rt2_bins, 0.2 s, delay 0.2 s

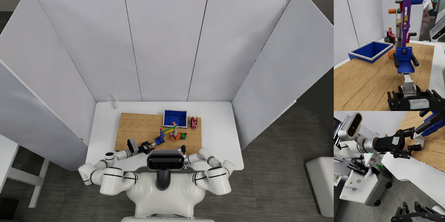R 170 18 86, -13 87 -47, 52 -34 -78, 22. L 313 97 113, 41 -78 -48, -89 -46 -1, 33. Camera -162 13 1510, 48 -2 -87, -1 -100 2

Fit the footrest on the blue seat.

0 128 128 128 128 128 128 166 128 126 128 124 128 130 255
